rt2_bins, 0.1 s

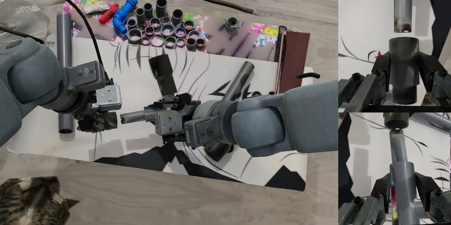R 507 -1 79, 46 53 -71, 87 -8 49, 33. L 512 96 80, -1 -29 -96, -100 6 0, 31. Camera 171 41 1043, 32 -7 -94, -22 -97 0

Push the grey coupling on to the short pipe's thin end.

0 128 128 128 128 128 128 255 128 126 128 128 128 128 255
